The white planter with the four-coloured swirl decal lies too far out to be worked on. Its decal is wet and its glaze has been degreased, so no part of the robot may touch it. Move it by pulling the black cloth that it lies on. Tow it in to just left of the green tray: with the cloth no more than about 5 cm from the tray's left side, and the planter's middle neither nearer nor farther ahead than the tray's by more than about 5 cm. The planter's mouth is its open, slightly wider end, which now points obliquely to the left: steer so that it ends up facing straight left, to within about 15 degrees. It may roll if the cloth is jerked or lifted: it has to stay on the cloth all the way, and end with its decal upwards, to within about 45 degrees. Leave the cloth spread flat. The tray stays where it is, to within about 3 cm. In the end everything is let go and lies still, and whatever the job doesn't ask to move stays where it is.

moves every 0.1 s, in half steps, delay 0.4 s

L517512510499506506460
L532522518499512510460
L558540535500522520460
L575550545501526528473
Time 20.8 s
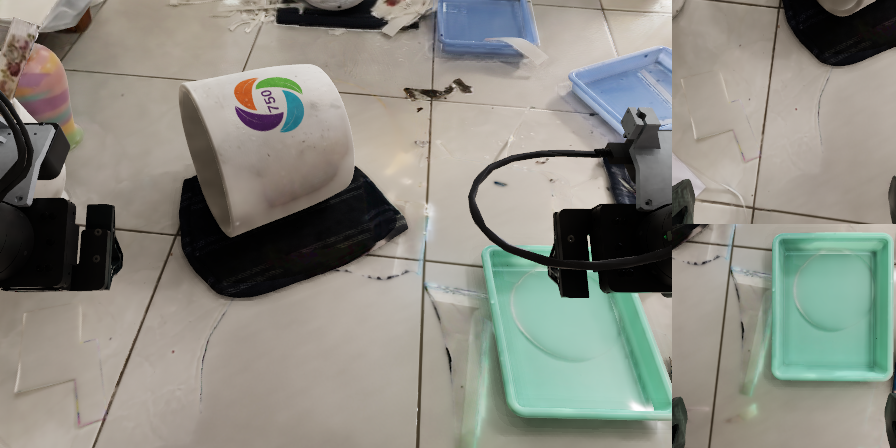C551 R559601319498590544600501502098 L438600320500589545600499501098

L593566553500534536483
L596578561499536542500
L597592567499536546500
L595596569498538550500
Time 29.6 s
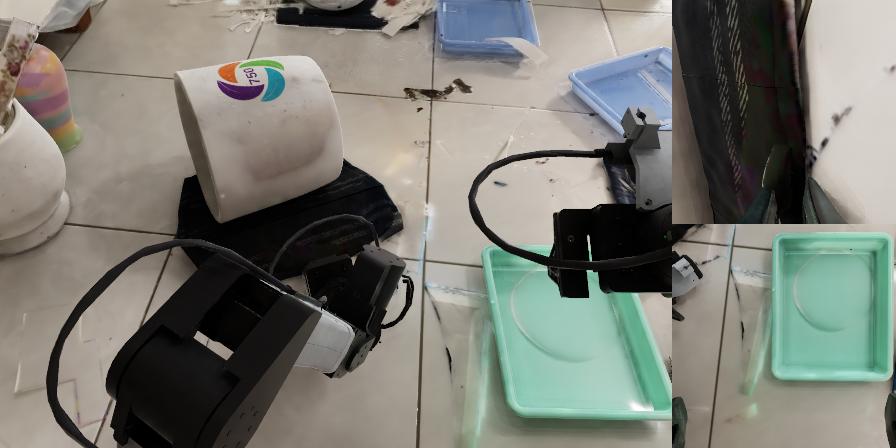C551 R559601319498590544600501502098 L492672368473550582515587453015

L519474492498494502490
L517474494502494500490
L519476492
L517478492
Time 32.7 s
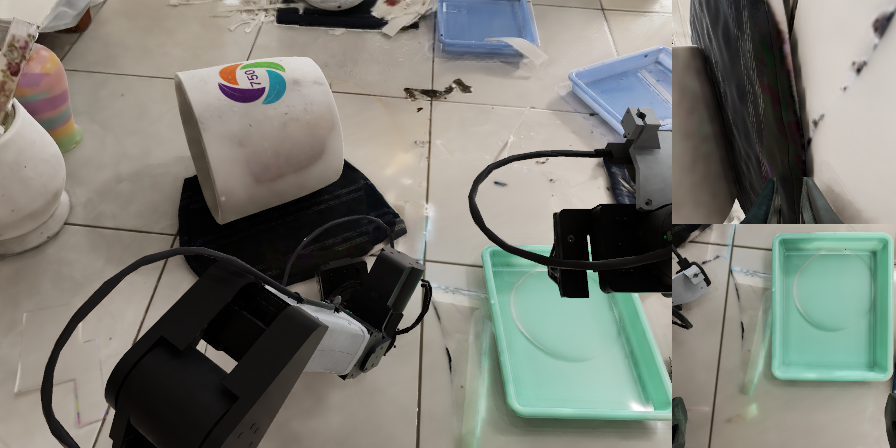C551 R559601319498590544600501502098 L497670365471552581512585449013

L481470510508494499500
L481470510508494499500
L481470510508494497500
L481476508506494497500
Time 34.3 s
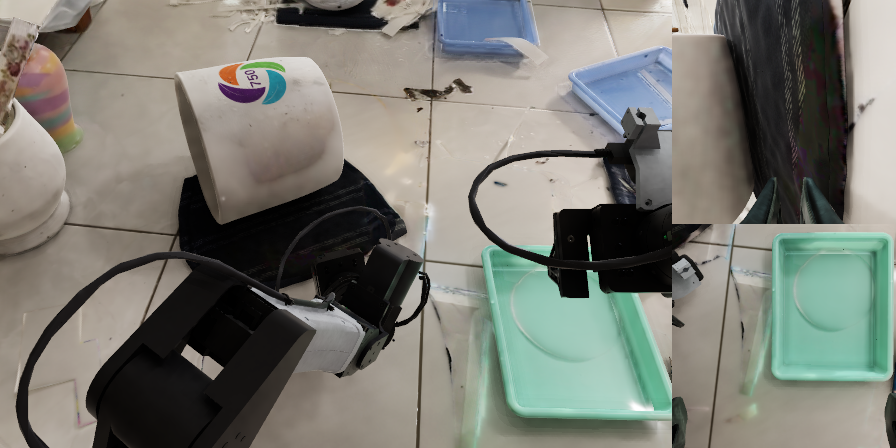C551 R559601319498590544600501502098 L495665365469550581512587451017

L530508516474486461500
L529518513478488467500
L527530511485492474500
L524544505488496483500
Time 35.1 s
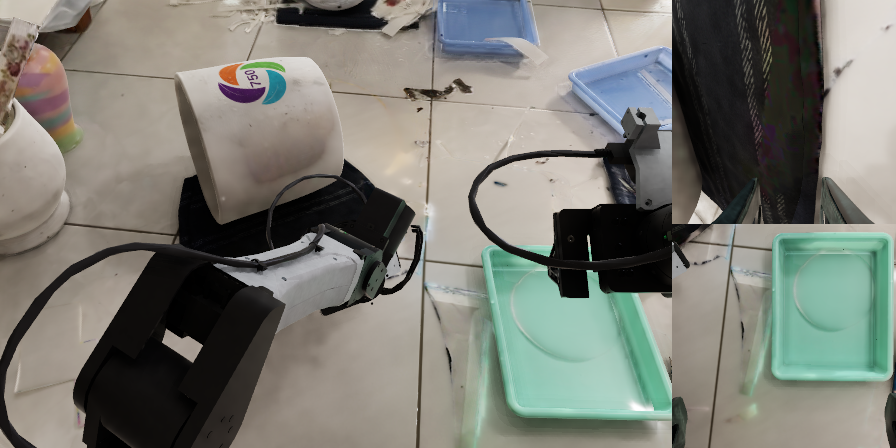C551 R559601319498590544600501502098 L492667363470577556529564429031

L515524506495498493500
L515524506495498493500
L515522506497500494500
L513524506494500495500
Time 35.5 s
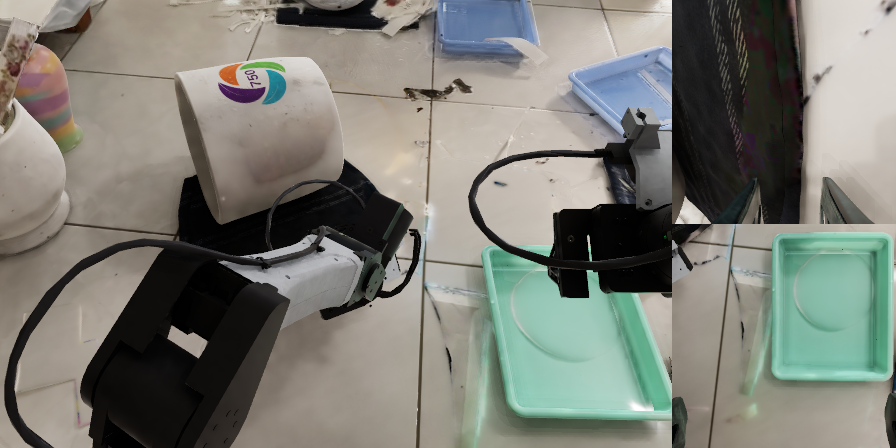C551 R559601319498590544600501502098 L492669363471578555530562427031

L510520503
L508512503
L504506500
L500506498
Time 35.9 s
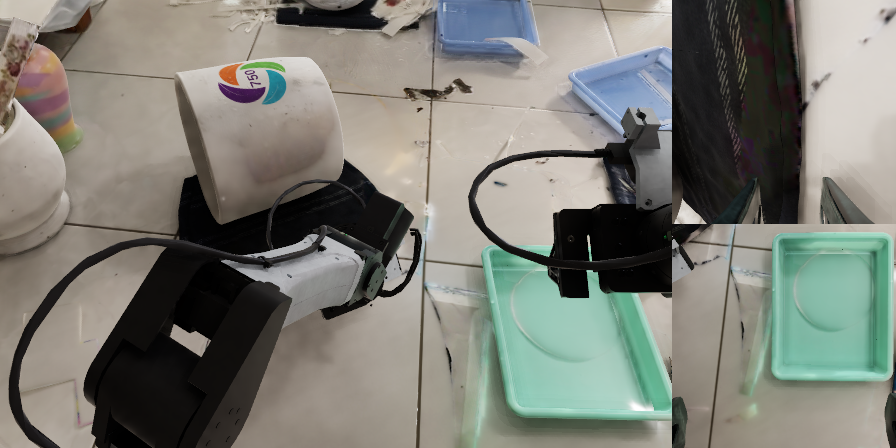C551 R559601319498590544600501502098 L493670363471579554531561427031

L500504498
L498504498
L498504498
L498504498
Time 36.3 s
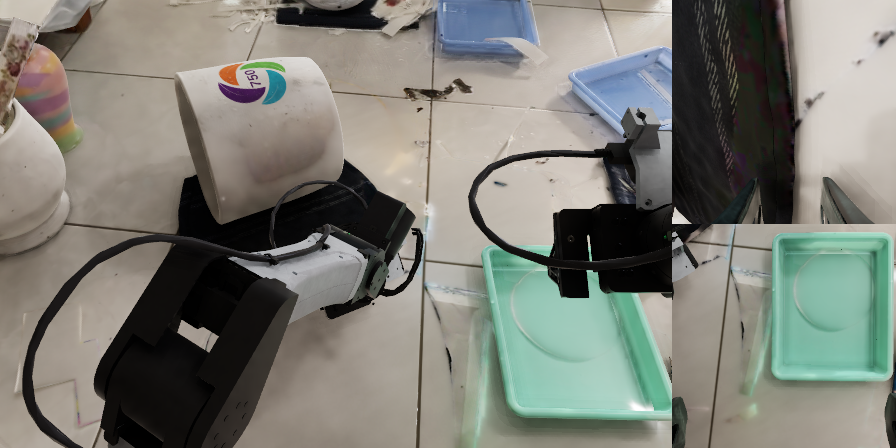C551 R559601319498590544600501502098 L494672364472580554532560427031

L500504498
L498504498
L498504498
L498504498
L498502502
L495500506
L493500509
L492502513
L490504515500500500495
L490506513500500502495
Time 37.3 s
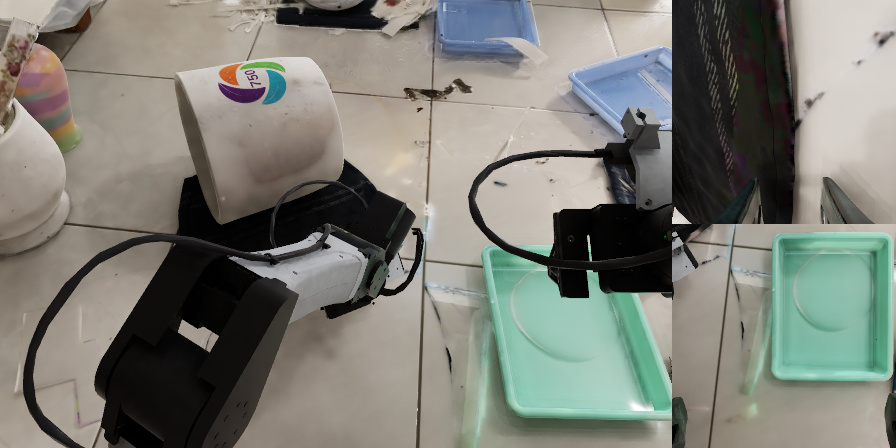C551 R559601319498590544600501502098 L494672364472580553532560427031

L493510509500502502493
L495514506500502502495
L496516502500502502491
L496518498500502502493
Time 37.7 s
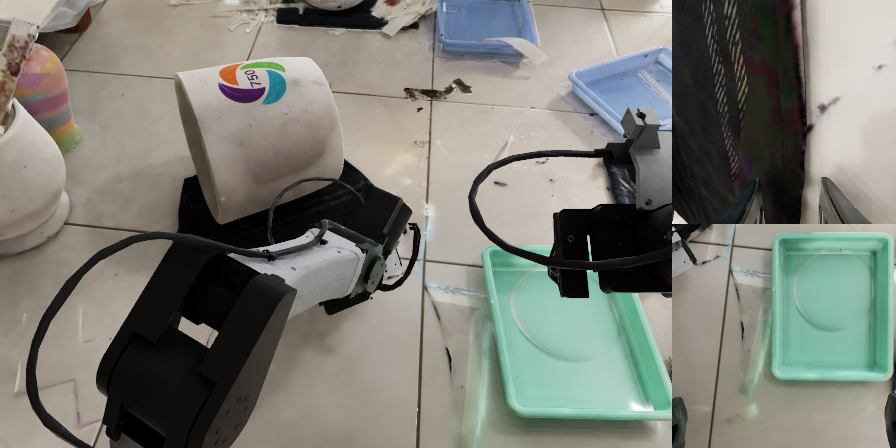C551 R559601319498590544600501502098 L493672366473580553533560427029

L496518496500502504490
L497516494500502504492
L497516490500502504485
L500512484498502504487
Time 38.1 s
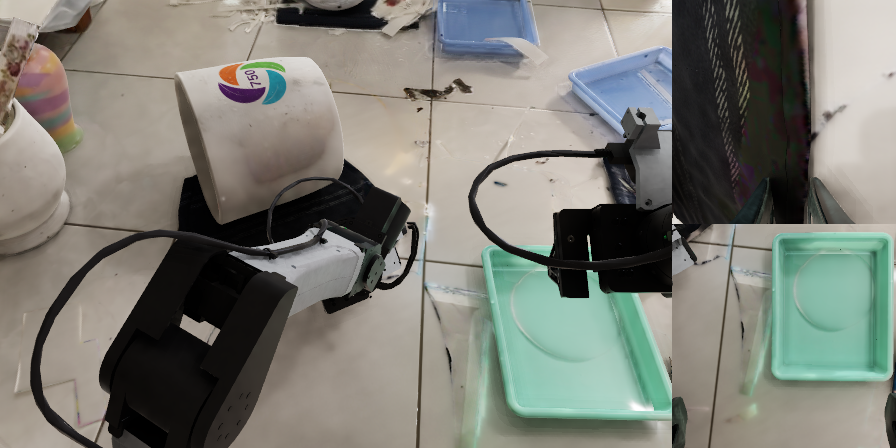C551 R559601319498590544600501502098 L493673366473580553534560427019

L498512484498502504488
L496512483496502504488
L496512483
L496512483
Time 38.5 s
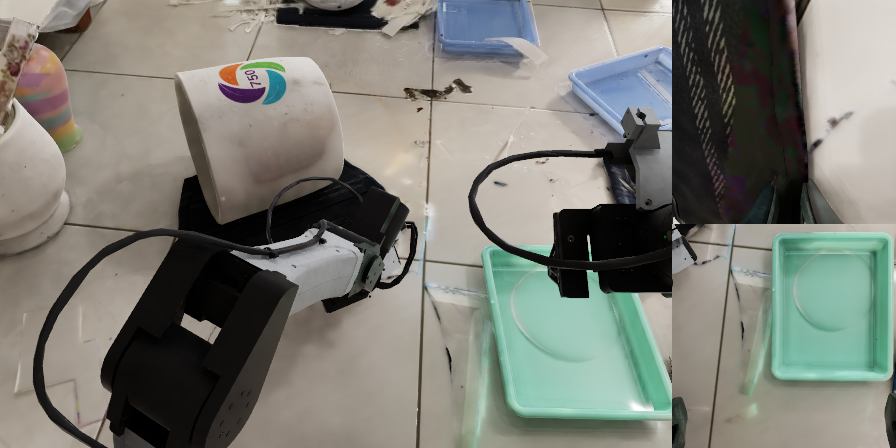C551 R559601319498590544600501502098 L493673367473580554534560428013

L496512483
L494512485
L494512485
L496512485
L496512483
L496512485
L496512485
L496512485
L496512485
L498494484509504509490
L502476482523506515490
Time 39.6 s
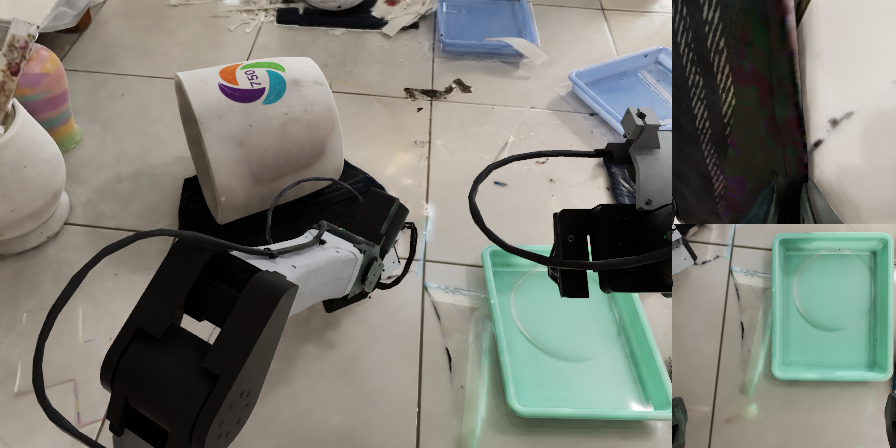C551 R559601319498590544600501502098 L493673367473579554533561428013

L504466480532508520490
L510456479538510524490
L511446477541508529490
L515436477543510531490
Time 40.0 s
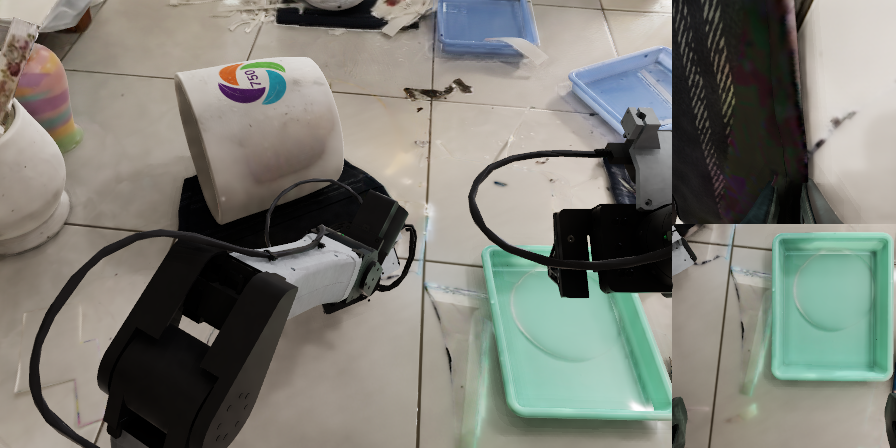C551 R559601319498590544600501502098 L493673368473577558533564430013

L515436477535508528490
L516434480528506523490
L522434484520504516490
L523434489517504512490
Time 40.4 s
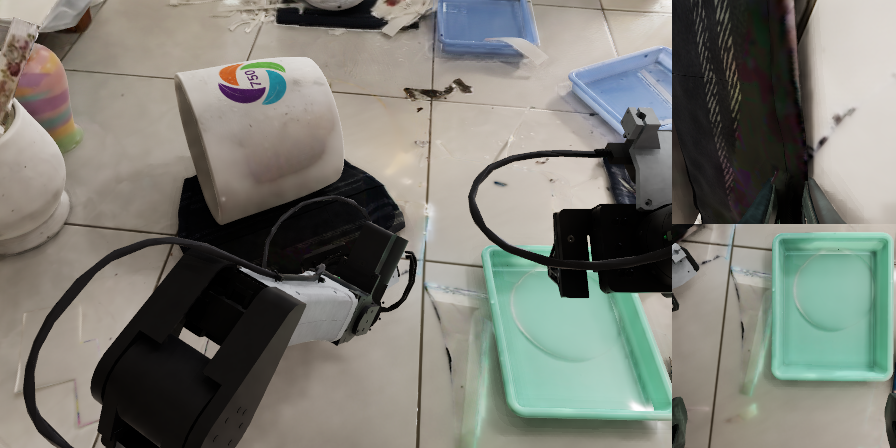C551 R559601319498590544600501502098 L493672367471560575525580445016

L525434491515502508490
L527434493515502506490
L527434493516502504490
L527434493516502504490
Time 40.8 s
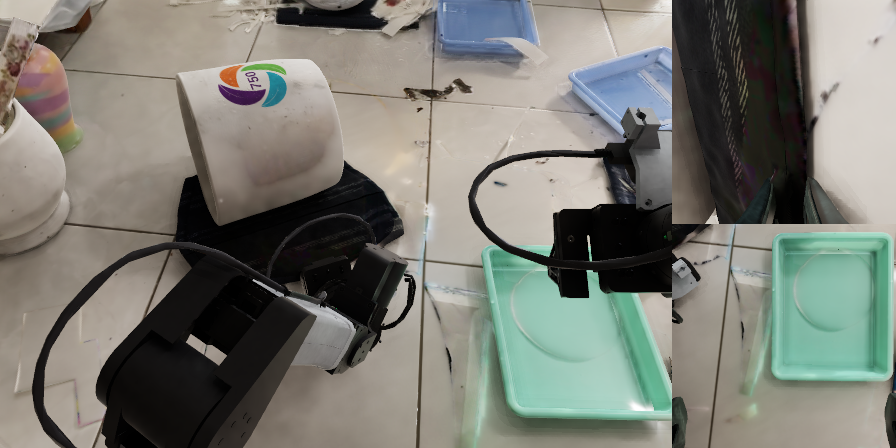C551 R559601319498590544600501502098 L491672365469554578517584449016

L527434493516502504490
L527434493516502504490
L527434493516502504490
L529434493516502504490
L527434493516502504490
L527434493516502504490
L527434493516502504490
L500500500500500500490
hold
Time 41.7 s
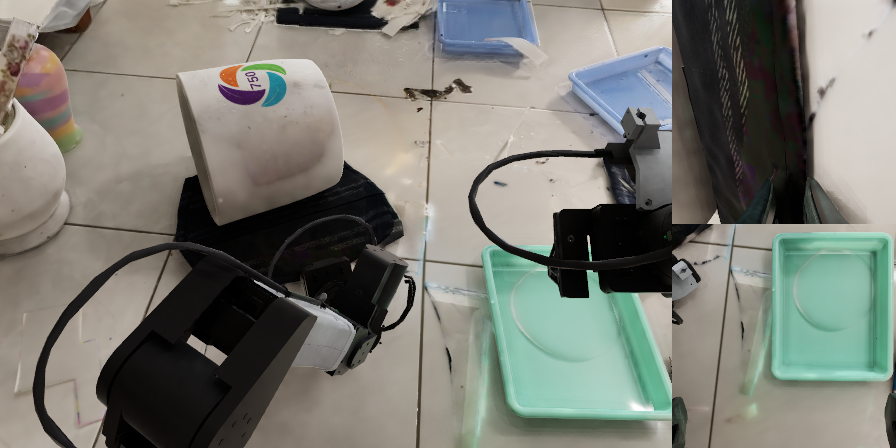C551 R559601319498590544600501502098 L491672365468553579516585449016

L502496500
L504496498
L504496498489500495490
L504496496475500489490
L506496497466500482490
L509496495462500478490
L509498493462502478490
L511500491460502477490
L511500493460502477490
L513502495460502477490
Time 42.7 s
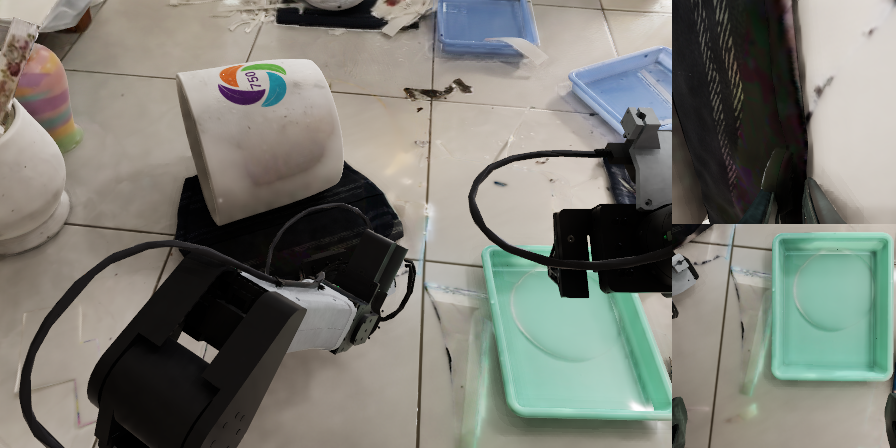C551 R559601319498590544600501502098 L491672365470565570519576438015

L514504500460500477490
L514504502460500479490
L516504502472502483490
L514504504485502486490
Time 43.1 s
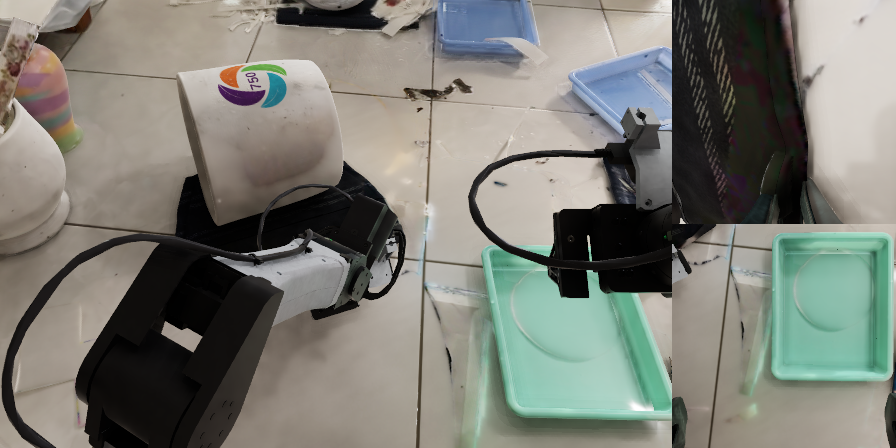C551 R559601319498590544600501502098 L491673364477583550526555421012

L511504505495502491490
L511504505497502494490
L511504505496502496490
L511502505496502496490
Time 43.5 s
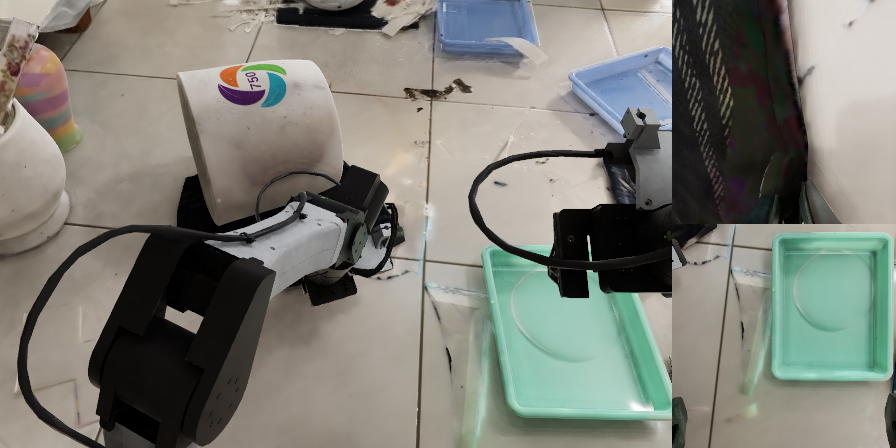C551 R559601319498590544600501502098 L491673364482591537530541414012

L509502505498502496490
L509504505
L506504503
L504502502
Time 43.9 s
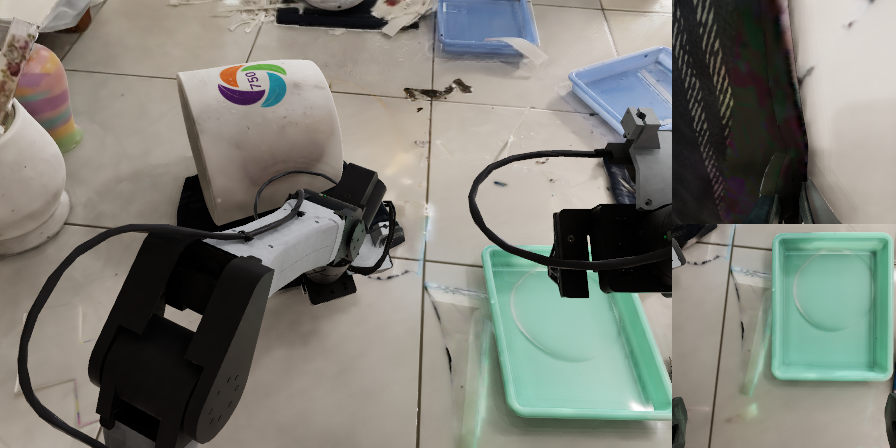C551 R559601319498590544600501502098 L491673364483592535531539413012

L504502502
L504502502
L504502502
L504502502
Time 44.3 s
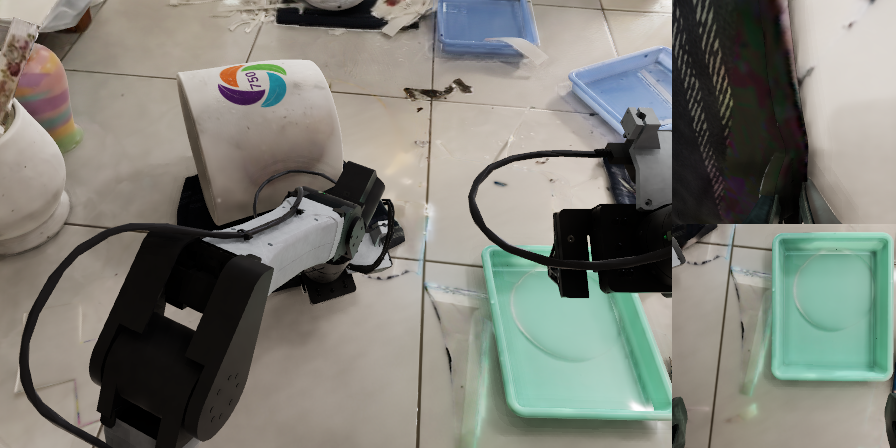C551 R559601319498590544600501502098 L491673364483593534531538413012

L504502502
L504502502
L504502502
L504502502
L528504483491508491490
L550506463484514484490
L550506463486514484490
L566508451482516480490
L582512437477522475490
L600512419471524471490
L618512401467526468490
L616512402467524468490
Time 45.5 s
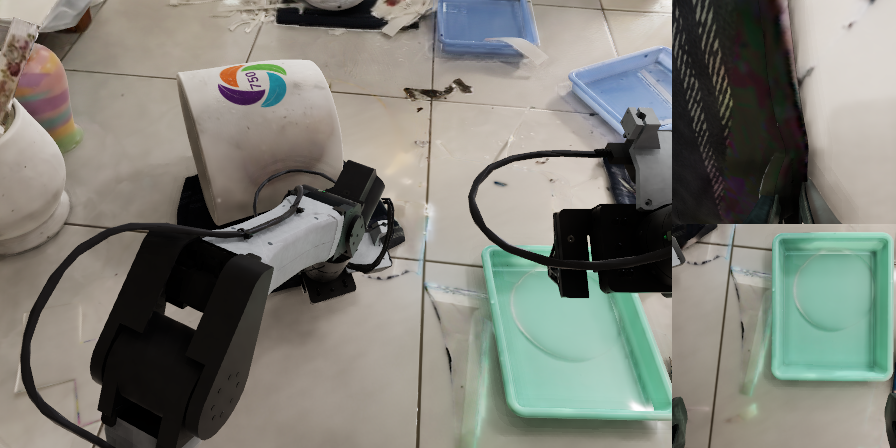C551 R559601319498590544600501502098 L491673364484593533532537413012

L613514404469524468490
L609514406469526470490
L614514398469526472490
L614514398469526472490
L612514398469526472490
L608514399469526472490
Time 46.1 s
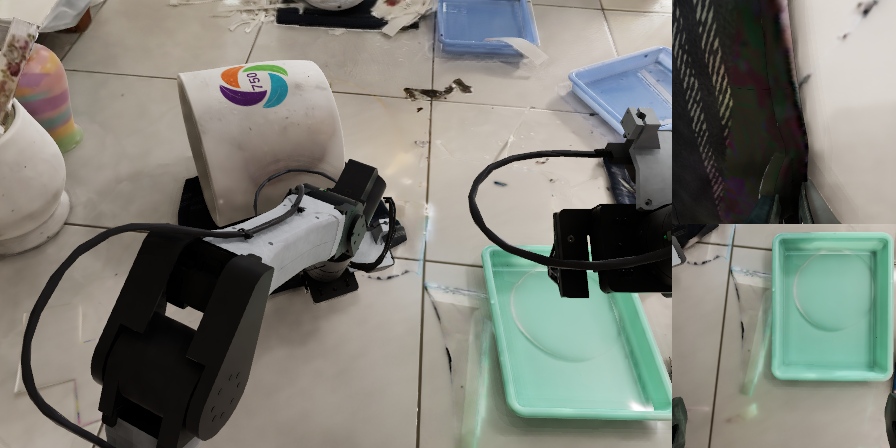C551 R559601319498590544600501502098 L492673363485593533533536413012

L606514401469528472490
L611514394469526474490
L611514394469526474490
L609514394469526474490
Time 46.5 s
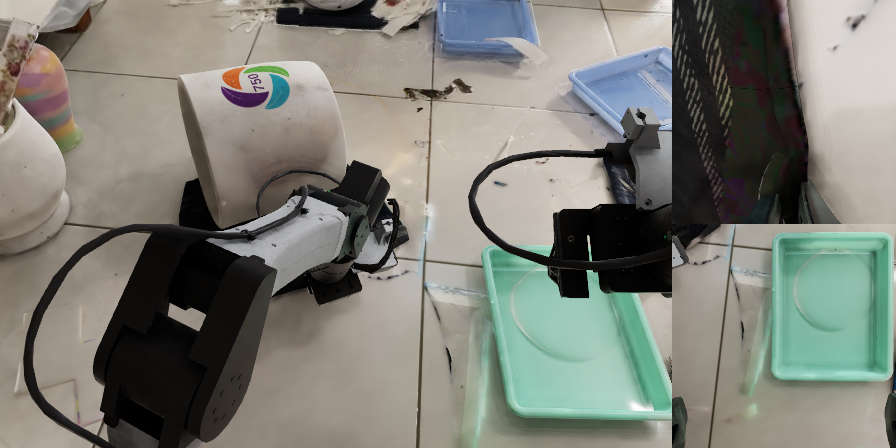C551 R559601319498590544600501502098 L494673363485593533534536413011

L604514397469528474490
L602514399469528474490
L602514399469530474490
L602514399469530474490
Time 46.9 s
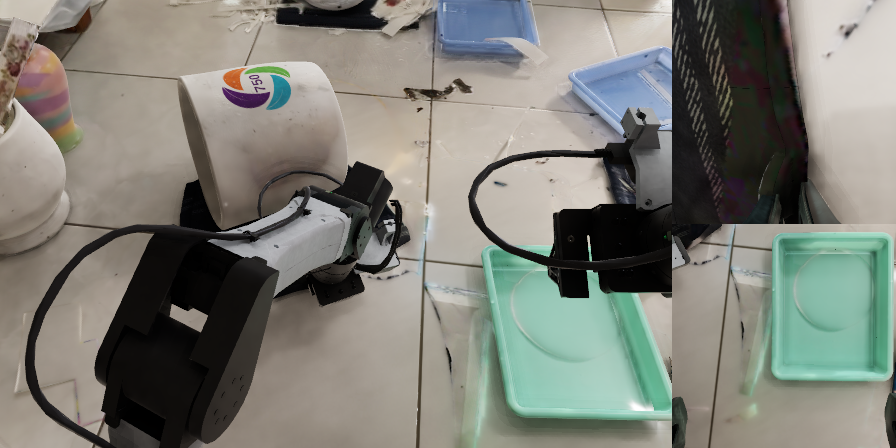C551 R559601319498590544600501502098 L494673362486593533535536414011

L602514399469530474490
L602514399469530474490
L602514399469530474490
L602514399469530474490
L602514399469530474490
L602514399469530474490
L602514399469530474490
L500500500500500500490
hold
L507500493
L509500493
L509500493
L531502473491508493490
L556506454485514488490
L573508440480518484490
L594508420476520481490
L614508398470524477490
L612508400473524475490
L608510401471524475490
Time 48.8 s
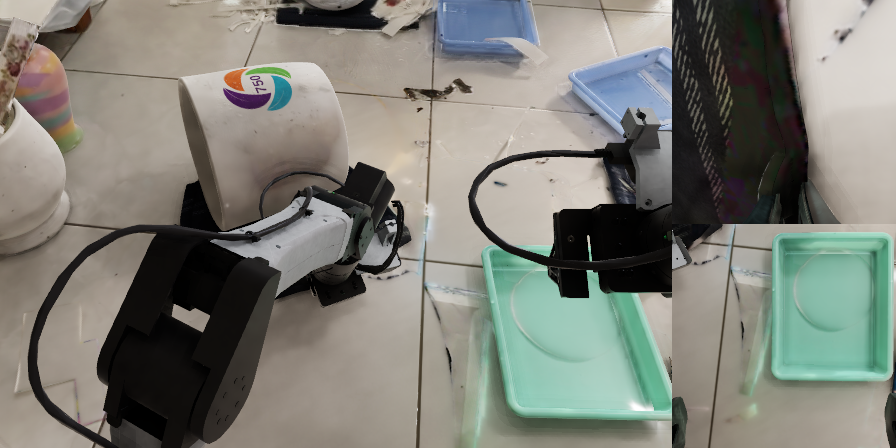C551 R559601319498590544600501502098 L495673362485593532535535413011

L619510387467528472490
L617510386467528472490
L615510390467528472490
L610508396469528472490
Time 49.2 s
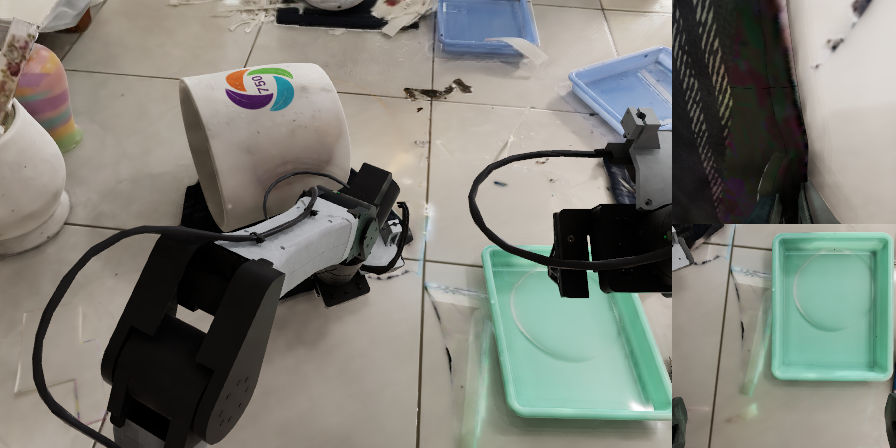C551 R559601319498590544600501502098 L496673362485593532537536414011

L606508399469530472490
L606508399469530472490
L606508399469530472490
L606508399469530472490
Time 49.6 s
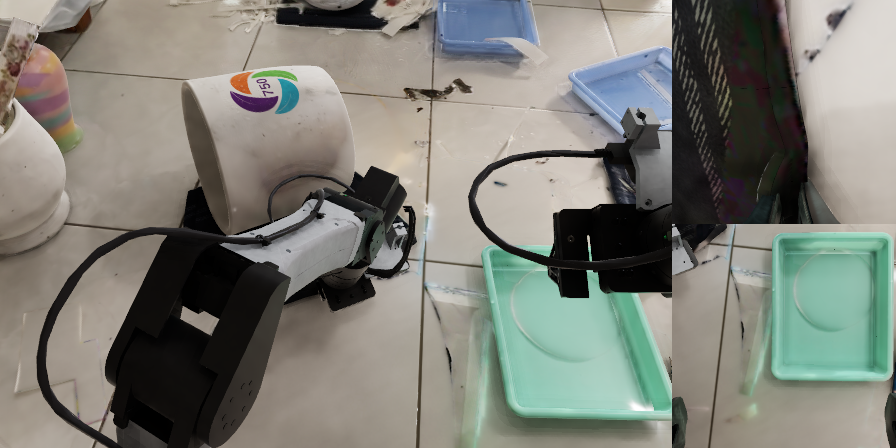C551 R559601319498590544600501502098 L497673360485594531538535414011

L606508399469530472490
L606508399469530472490
L606508399469530472490
L606508399469530472490
L606508399469530472490
L606508399469530472490
L500500500500500500492
L500500500500500500492
L507500495498502500492
L509500493
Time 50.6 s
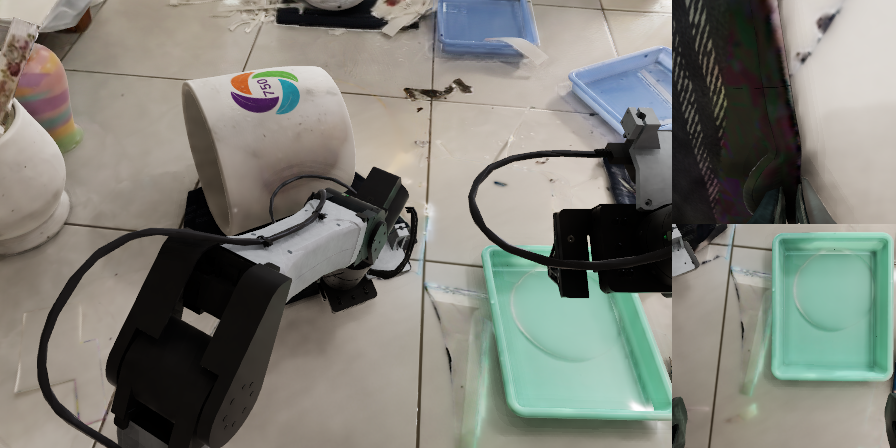C551 R559601319498590544600501502098 L498673360485594531537534414009

L509494493511502505492
L511488493527504513492
L509484489538504518492
L509476489544504521492
L509470489544504521492
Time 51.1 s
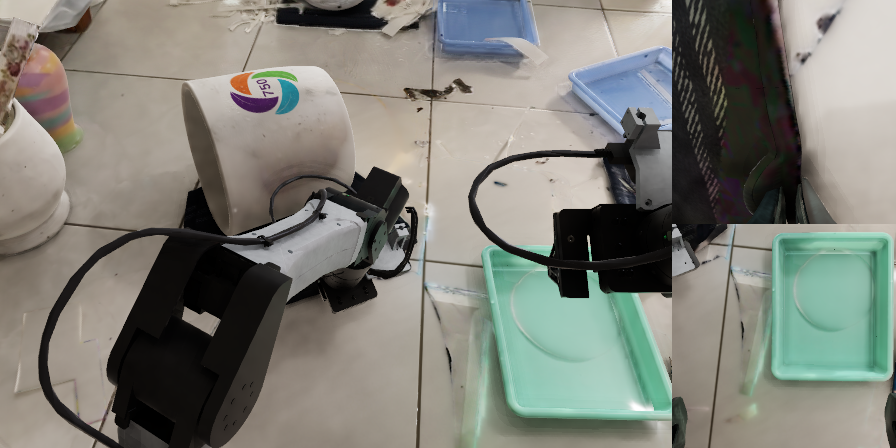C551 R559601319498590544600501502098 L498673360485594531538534414009

L510464487546504521492
L512458487546504521492
L512452485546506523492
L514452481532506518492
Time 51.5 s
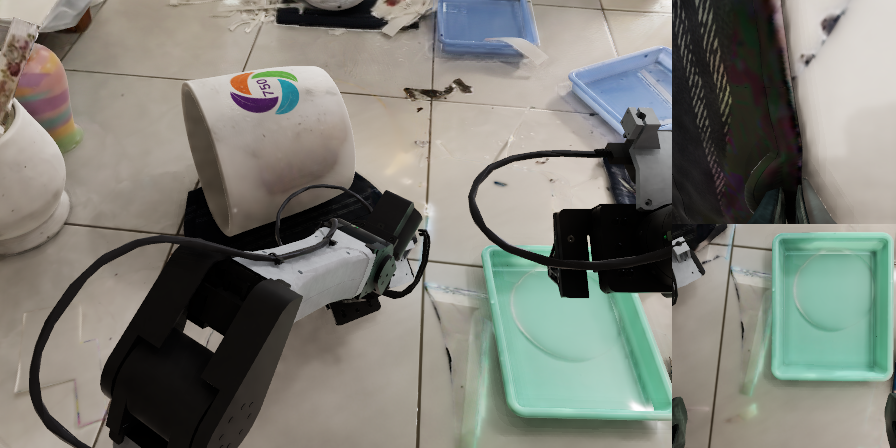C551 R559601319498590544600501502098 L498673360477585548534553422009

L515452477519506514492
L519454478511506509492
L521454478511506507492
L521454478511506507492
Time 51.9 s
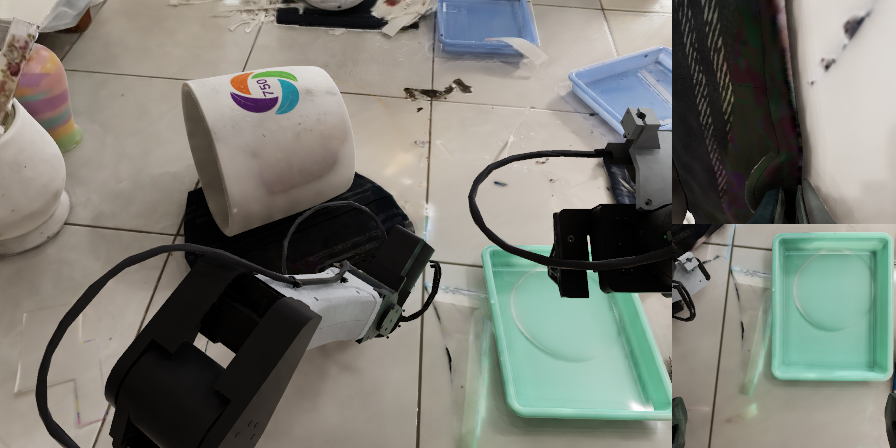C551 R559601319498590544600501502098 L497673361469569565529572437009

L521454478511506507492
L521454478511506507492
L521454478511506507492
L521454478511506507492
L521454478511506505492
L521454478511506505492
L521454478511506505492
L521454478509506505492
L500500500500500500492
hold
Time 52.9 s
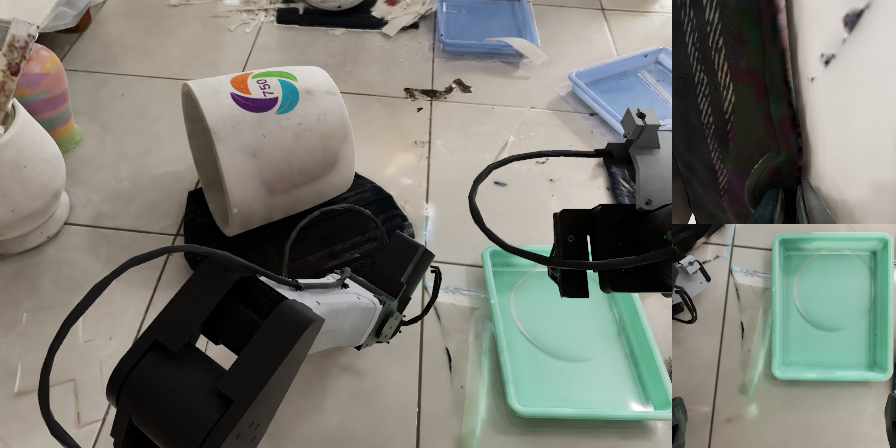C551 R559601319498590544600501502098 L497673361468568567527574438009

L502496498
L502496498
L526496481498508500492
L552496464496516498492
L570496452492522495492
L592492434493526493492
L614490418491530491492
L612490420491530491492
L610482420493530489492
L606476421495528487492
L604476417493528489492
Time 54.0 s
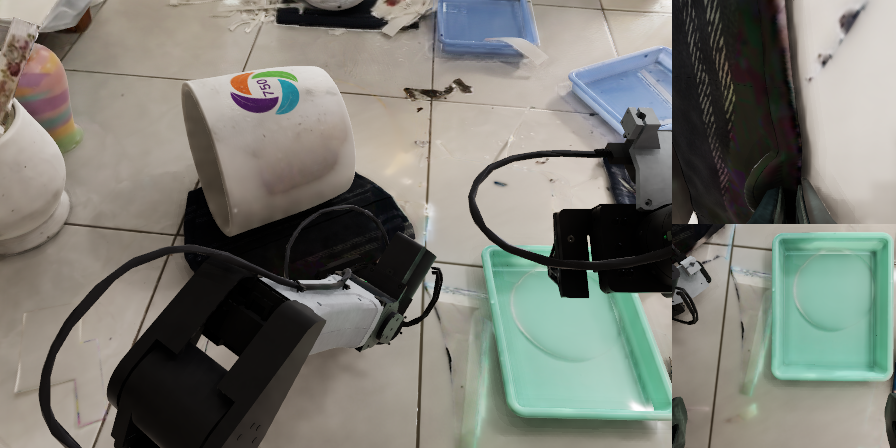C551 R559601319498590544600501502098 L498673360468567567527574438009

L604476413491528489492
L603476411491530487492
L601478411492530485492
L599478411490530485492
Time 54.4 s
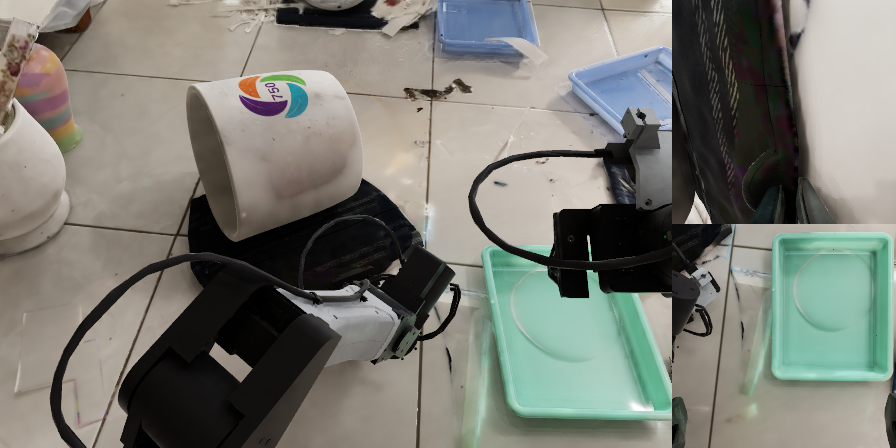C551 R559601319498590544600501502098 L501673356467566567526575439009

L597478408488530485492
L595478406488530485492
L593480406488530485492
L591480404488530485492
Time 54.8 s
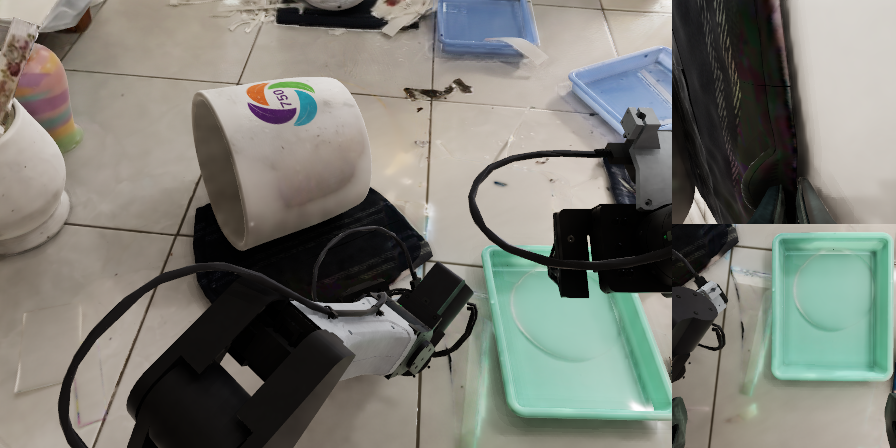C551 R559601319498590544600501502098 L504673351466566567525575439009

L589480403488530483492
L587482403488530483492
L583482403486530482492
L581482403486530482492
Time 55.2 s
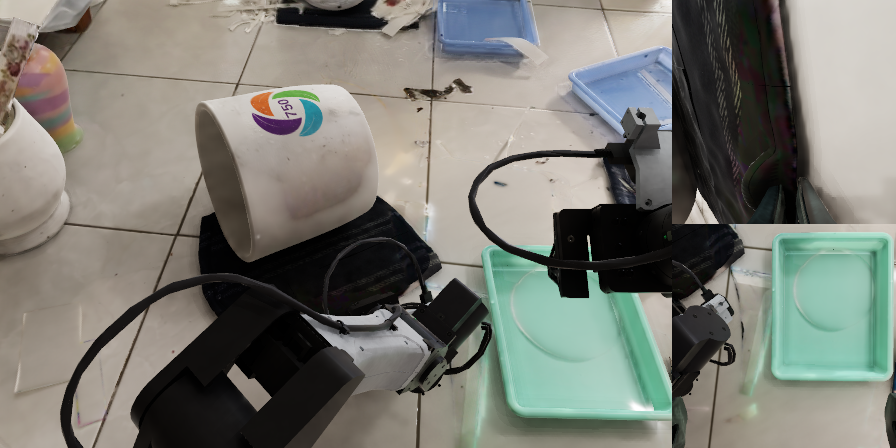C551 R559601319498590544600501502098 L507673346466567567524574438009

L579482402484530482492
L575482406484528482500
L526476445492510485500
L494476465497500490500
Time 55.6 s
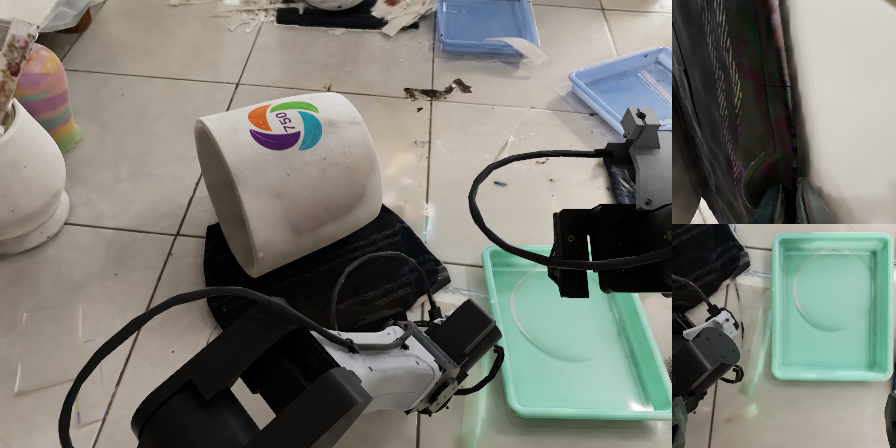C551 R559601319498590544600501502098 L510673340468567567523574436006

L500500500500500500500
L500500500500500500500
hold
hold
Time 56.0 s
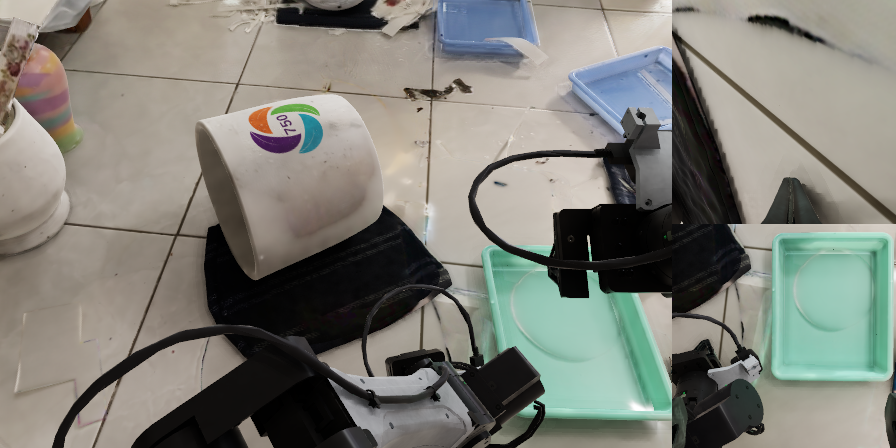C551 R559601319498590544600501502098 L521674326482575563515566426000

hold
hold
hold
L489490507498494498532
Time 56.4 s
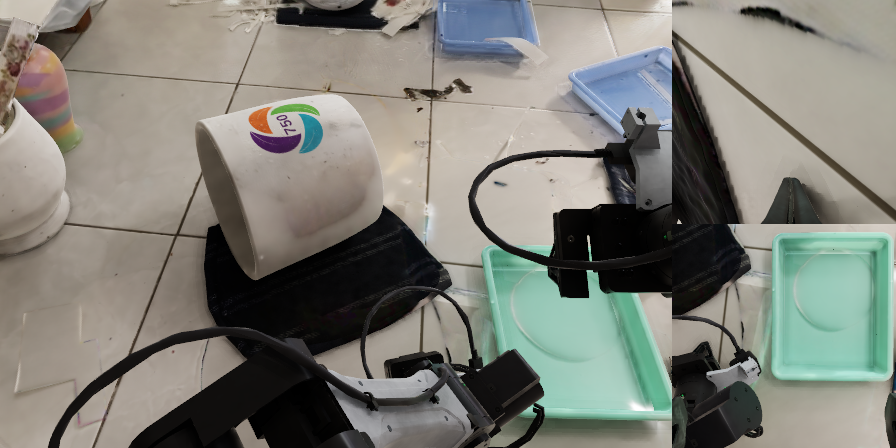C551 R559601319498590544600501502098 L521674325482576563515565426000

L482480514498488498532
L473480523492482495521
L461490526489478495500
L456488537493474493500
L455488543499474494500
L465488542503476494500
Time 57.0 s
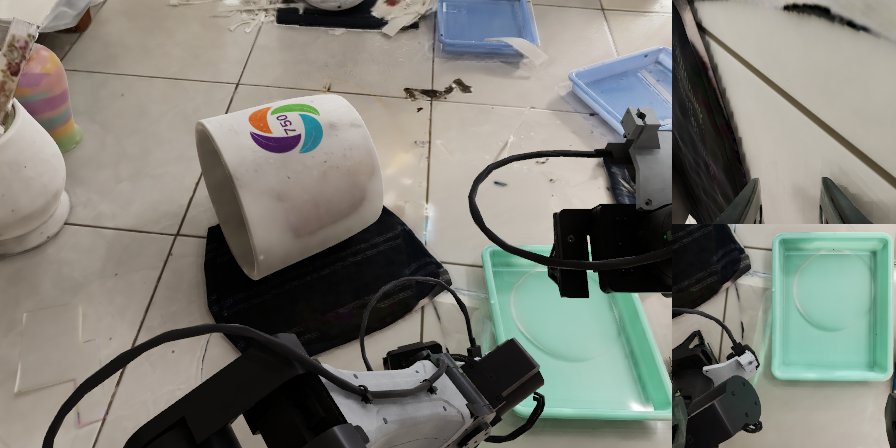C551 R559601319498590544600501502098 L520671327479575562517565426031

L472490537504480496500
L476492532504482496500
L477494530504484498500
L479498524506488501500
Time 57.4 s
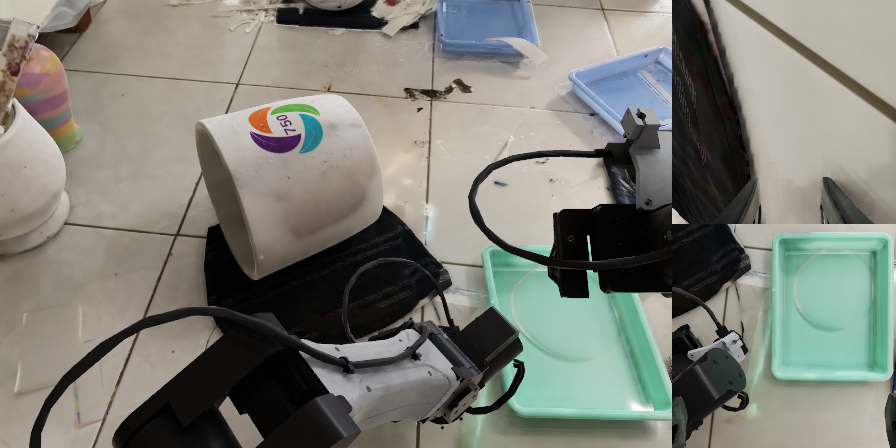C551 R559601319498590544600501502098 L514671331475580554527560424031

L479502522506490501500
L480502516506492503500
L480502516506492503500
L480502516506492503500
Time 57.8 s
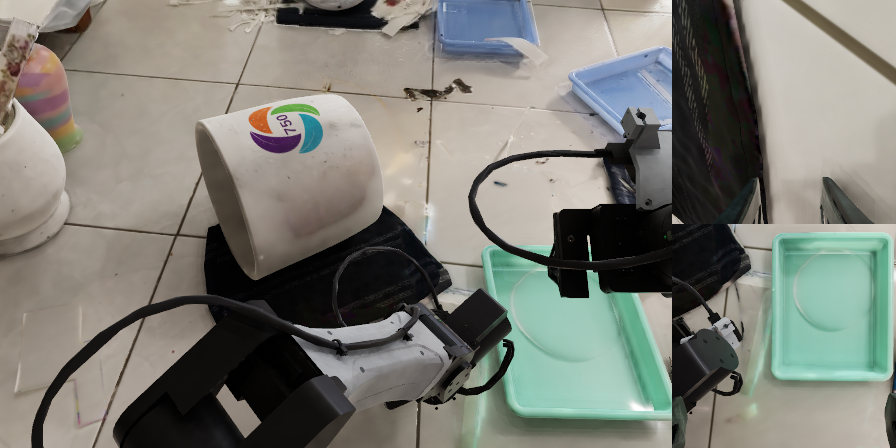C551 R559601319498590544600501502098 L512672334474581552532558425031

L480502516506492503500
L480502516506492503500
L480502516506492503500
L480502516506492503500
L480502516506492503500
L480502516506492503500
L480502516506492503500
L480502516506492503500
L480502516506492503500
L480502516506492503500
L478494518506492503500
L478486520506492503500
L473488529506492503500
L472488535506492503500
L474490533506494503500
L478492532508496505495
L480494532508498505495
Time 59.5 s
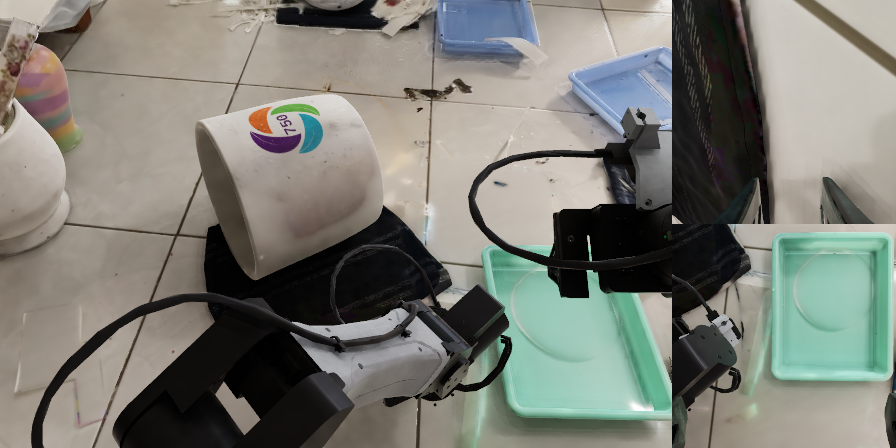C551 R559601319498590544600501502098 L512672334474581552532558425031

L481494530508498505500
L481496528508496505500
L481498526508496505500
L481502522508496505500
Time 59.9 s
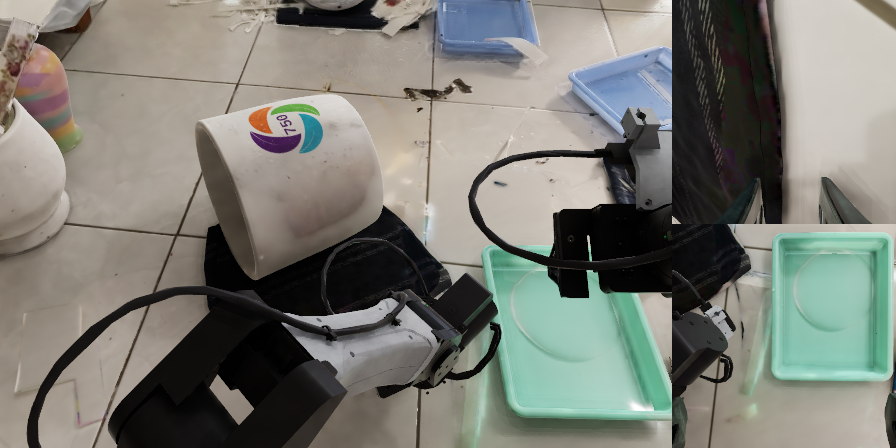C551 R559601319498590544600501502098 L510672337473582551534557425028

L481506522508496505500
L482506516505496507500
L480506514503496506500
L481506512503496506500
